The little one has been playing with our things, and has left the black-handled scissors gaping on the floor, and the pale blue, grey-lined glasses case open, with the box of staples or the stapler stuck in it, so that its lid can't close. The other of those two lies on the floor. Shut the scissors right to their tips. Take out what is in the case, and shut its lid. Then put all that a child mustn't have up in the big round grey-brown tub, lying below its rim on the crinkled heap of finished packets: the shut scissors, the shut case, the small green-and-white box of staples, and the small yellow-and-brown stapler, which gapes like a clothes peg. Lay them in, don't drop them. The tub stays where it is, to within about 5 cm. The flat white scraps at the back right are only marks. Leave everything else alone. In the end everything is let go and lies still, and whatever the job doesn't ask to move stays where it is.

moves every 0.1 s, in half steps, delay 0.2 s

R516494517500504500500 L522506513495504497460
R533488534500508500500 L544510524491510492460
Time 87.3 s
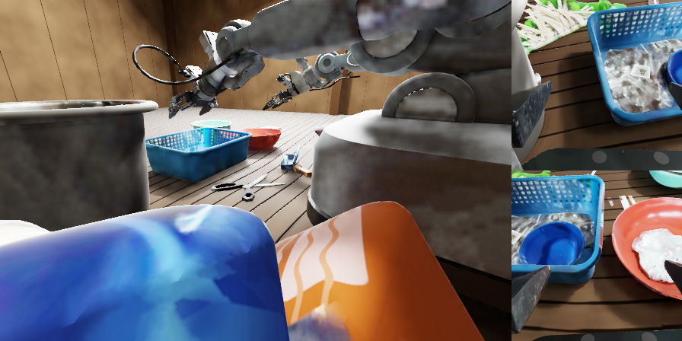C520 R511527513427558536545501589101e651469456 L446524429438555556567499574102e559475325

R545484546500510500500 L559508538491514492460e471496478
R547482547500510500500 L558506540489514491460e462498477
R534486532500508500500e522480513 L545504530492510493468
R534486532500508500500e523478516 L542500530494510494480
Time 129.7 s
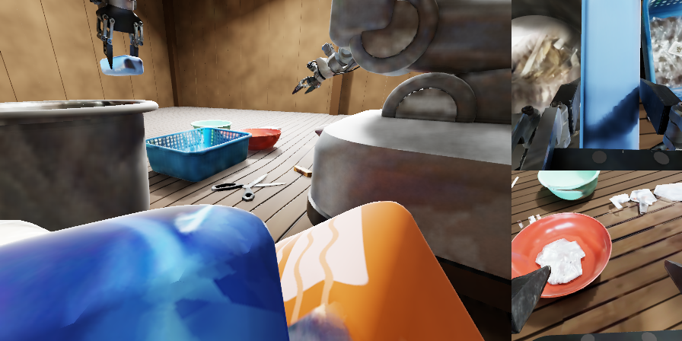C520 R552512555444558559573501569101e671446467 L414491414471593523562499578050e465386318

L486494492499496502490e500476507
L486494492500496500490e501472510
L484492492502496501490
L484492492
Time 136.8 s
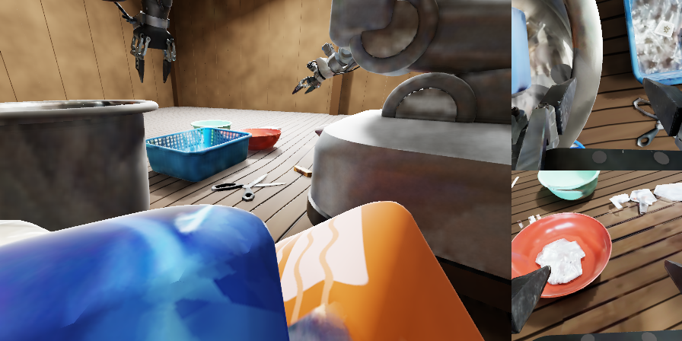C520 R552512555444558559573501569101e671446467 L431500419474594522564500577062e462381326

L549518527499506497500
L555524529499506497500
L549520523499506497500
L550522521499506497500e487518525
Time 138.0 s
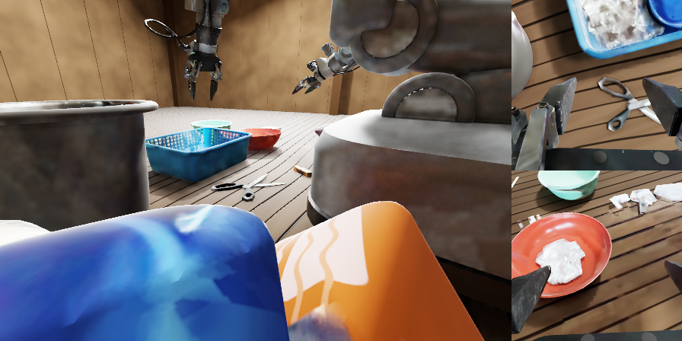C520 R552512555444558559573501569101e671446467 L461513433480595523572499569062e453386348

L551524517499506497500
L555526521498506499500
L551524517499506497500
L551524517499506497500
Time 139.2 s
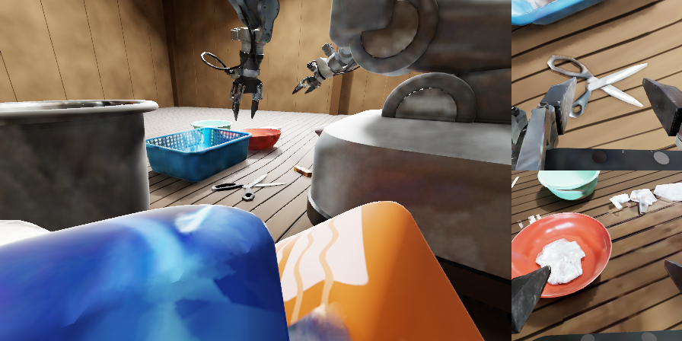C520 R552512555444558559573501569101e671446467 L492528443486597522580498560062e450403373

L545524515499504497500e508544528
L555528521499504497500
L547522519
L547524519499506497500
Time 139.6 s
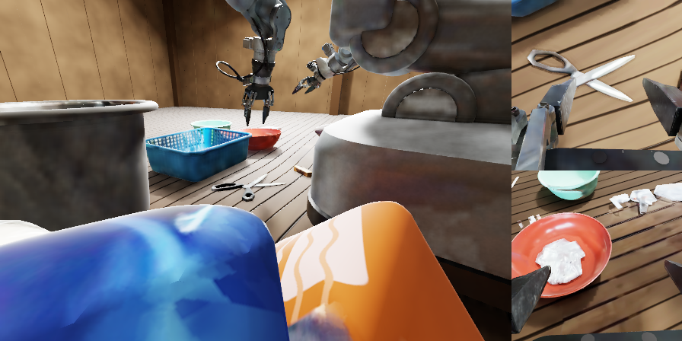C520 R552512555444558559573501569101e671446467 L500532445488597521582497558062e451410380

L554530523499506497500
L545524518
L546524516500504500500e518550520
L553528520498506499500e524560522
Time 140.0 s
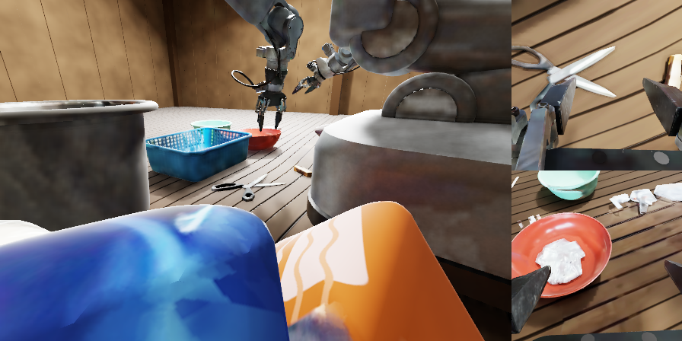C520 R552512555444558559573501569101e671446467 L513538449491597521584496554062e455418391

L553524516499504495500
L546524521499504497500
L554528523501506498500
L547524519e525556508
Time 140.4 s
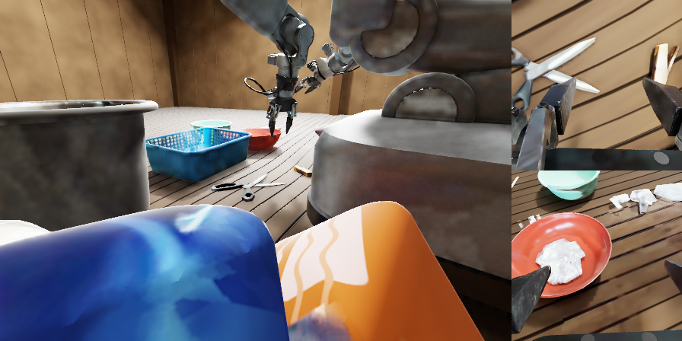C520 R552512555444558559573501569101e671446467 L521542452493598520586496551062e458426395

L545526515498504499500e527564498
L557530518498504496500
L550522518
L544526517499504497500e534554502
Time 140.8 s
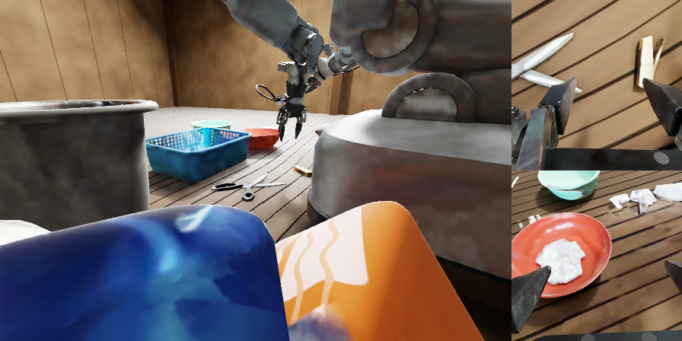C520 R552512555444558559573501569101e671446467 L532548456494598520588495547062e465437399

L552534522499506497500e543568498
L547530515
L533534511498502499500
L526542511e535550488
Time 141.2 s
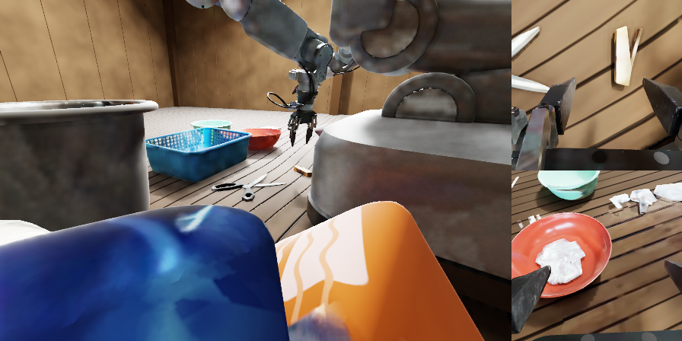C520 R552512555444558559573501569101e671446467 L542553459497598519590494544062e472448401

L528542508498504499500e537556478
L521530501
L510524503
L509524505e519530476
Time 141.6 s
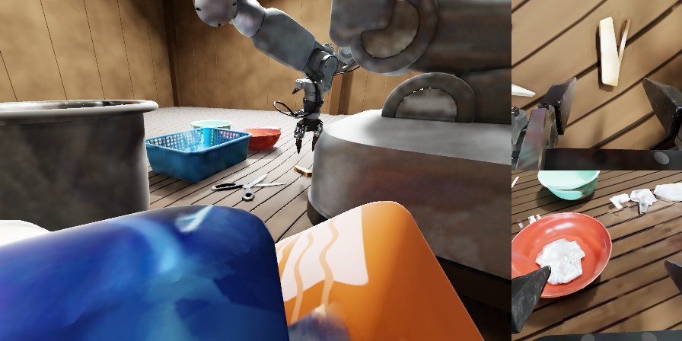C520 R552512555444558559573501569101e671446467 L548561460498598518591494541062e478456399

L506524501501502498500e519534469
L507520497
L503516502
L505516503
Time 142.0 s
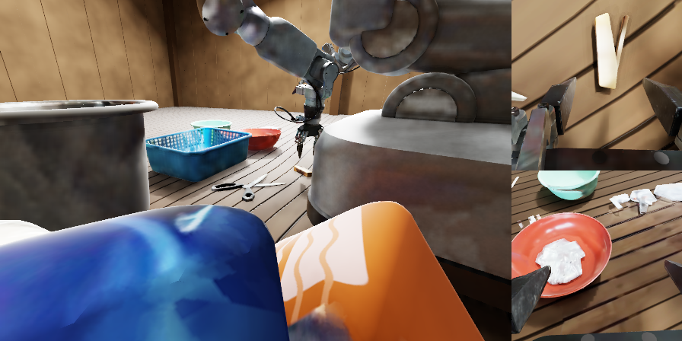C520 R552512555444558559573501569101e671446467 L549565461499598519591494540062e481461396

L506516501e519528476
L505516499e521532469
L504510498
hold
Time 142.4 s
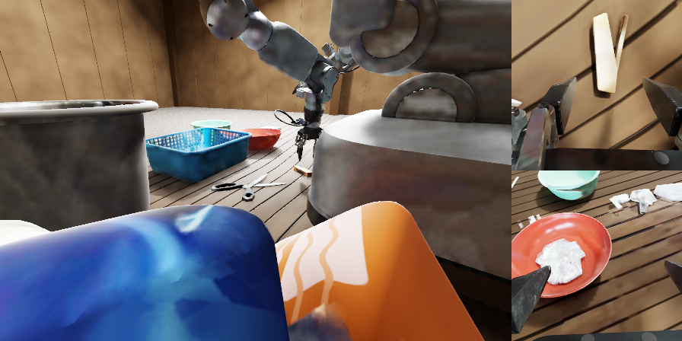C520 R552512555444558559573501569101e671446467 L549567462499598519592493540062e483464394

hold
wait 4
L503520499
L503536499
L503536495
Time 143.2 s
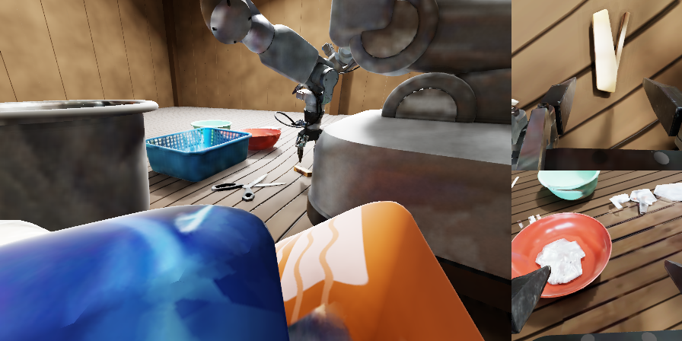C520 R552512555444558559573501569101e671446467 L550569461499598519591493541062e485466392

L500530496e523524477
L501526498e524528472
L505524496
L503518499
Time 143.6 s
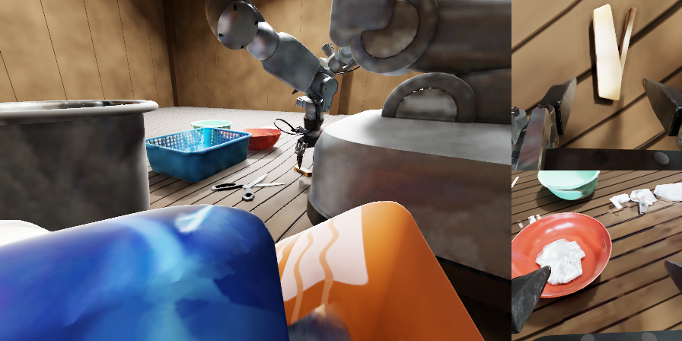C520 R552512555444558559573501569101e671446467 L550576461498598519591494540062e488469390

L502510501
L503510499e515514483
L503514499e519518481
L505516496
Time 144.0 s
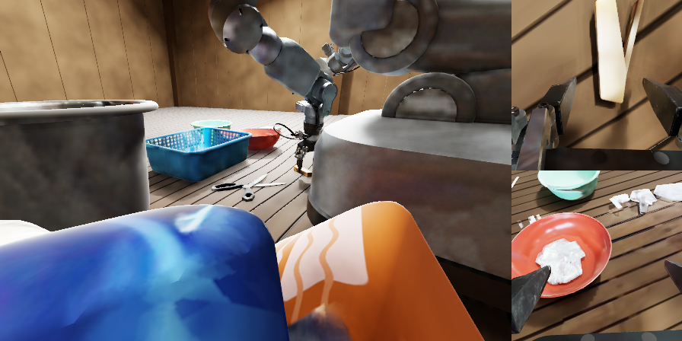C520 R552512555444558559573501569101e671446467 L550579461499598519591493541062e490471389

L501512498
L502506501
L503502502e509506494
L503500502e507506492
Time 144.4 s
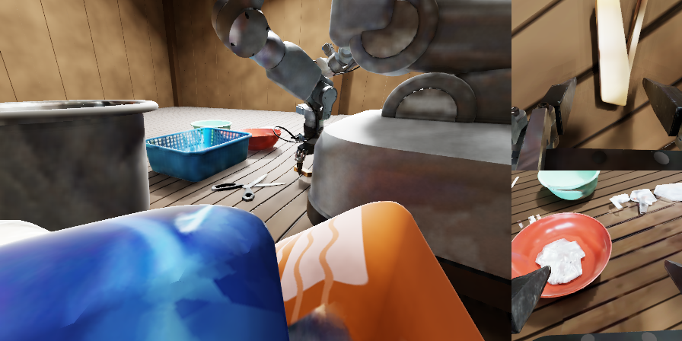C520 R552512555444558559573501569101e671446467 L550581460499598519591494541062e493473386

hold
hold
hold
hold
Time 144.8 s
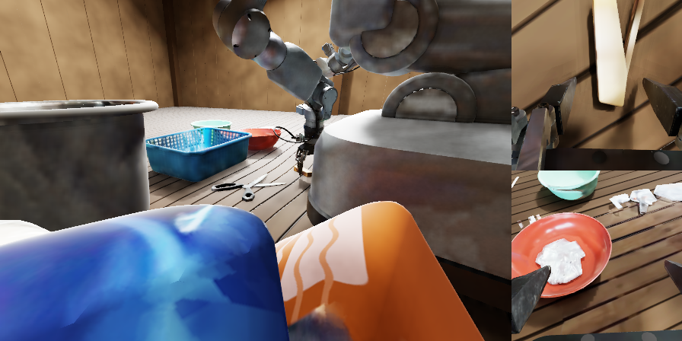C520 R552512555444558559573501569101e671446467 L551581461499598519591493541062e494474385

L500500500498500499460
L500500500498500499460
L499500502500500500460
L501498503500500500468
L502500501500500500477
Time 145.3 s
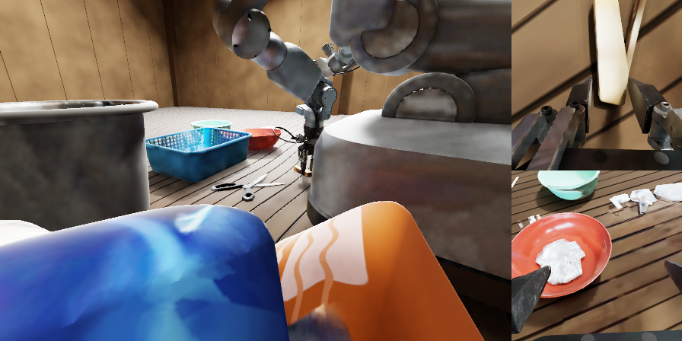C520 R552512555444558559573501569101e671446467 L550582460499598518591493541028e494474385

L502500501500500500477
L500500500500500500477
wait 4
L493468503500498500490
L486438508
L463416508503496499490
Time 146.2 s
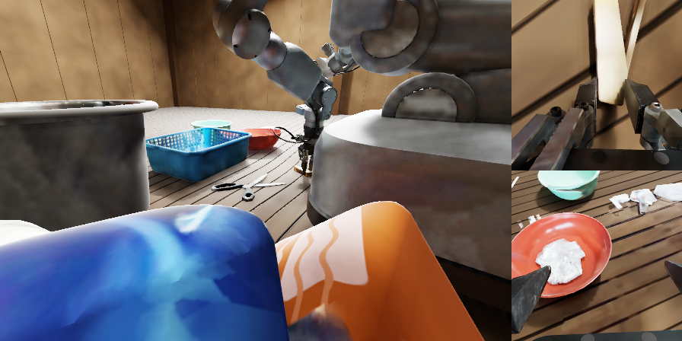C520 R552512555444558559573501569101e671446467 L550582461499598518591493541024e494474385

L443410498503494499490e461482453
L421420483e453478439
L420428477501496498490
L411434474500496500490
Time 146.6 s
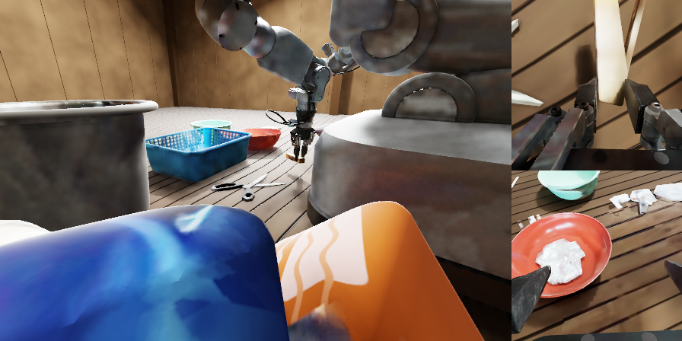C520 R552512555444558559573501569101e671446467 L540566459498598518590494544024e485470379

L408432477502496501490
L408434475502496501490
L409434473502496501490
L409434473e444426450
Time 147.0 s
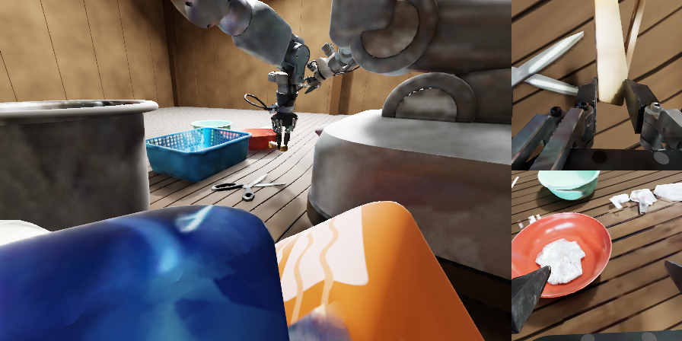C520 R552512555444558559573501569101e671446467 L522553453498599517588494547024e474461367

L409436473503496499490e446420451
L405438471
L407440468502496501490
L422446474501492503490
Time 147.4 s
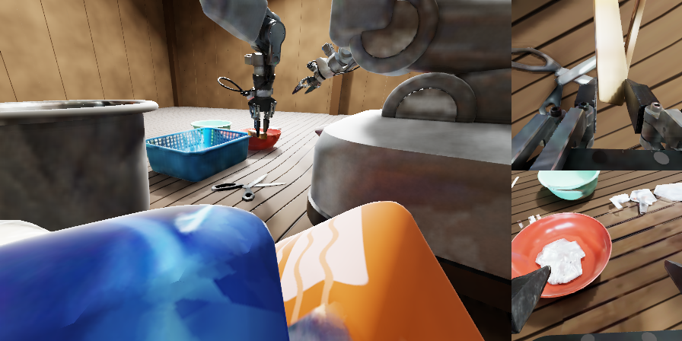C520 R552512555444558559573501569101e671446467 L503541446497599517587494550024e464447356

L436454478501490503490e480444467
L442460479500490500490e483444471
L460474485500492500490
L460476485501492503490
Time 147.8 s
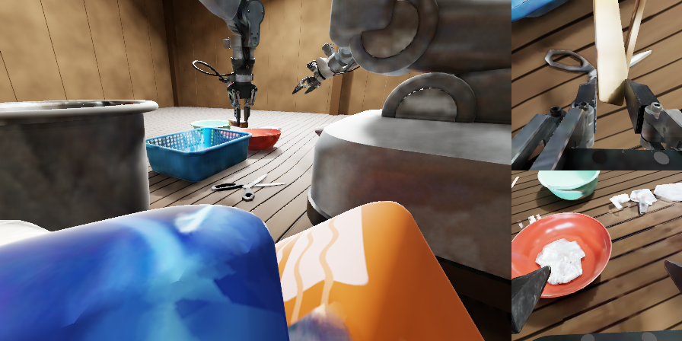C520 R552512555444558559573501569101e671446467 L489532441496598517584494554024e460437347

L454468479500490500490
L437462476499488502490e492448467
L457474486501492503490e490456485
L458476484501494503490
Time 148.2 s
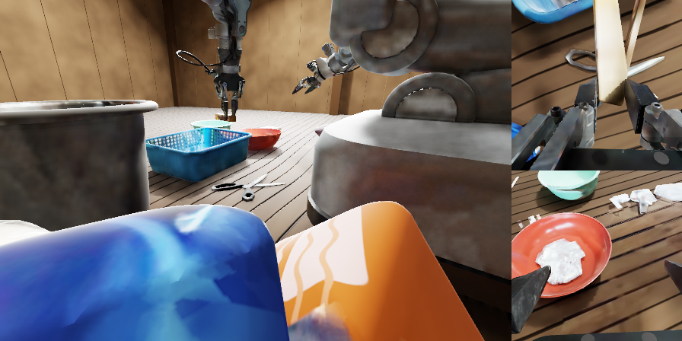C520 R552512555444558559573501569101e671446467 L478525436494599516579495561024e458429340

L453470477500492500490
L438464474499488502490
L459474487500492500490
L456476483502492501490
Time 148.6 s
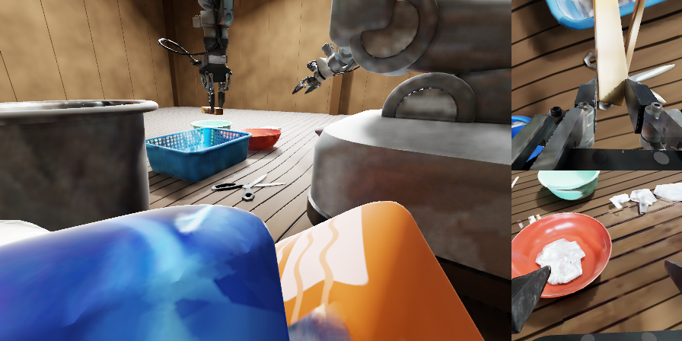C520 R552512555444558559573501569101e671446467 L469519432493599515576496565024e458421335

L449470476500490500490e503460476
L435464472499488502490e503456476
L455476485501492503490
L458478481499490502490
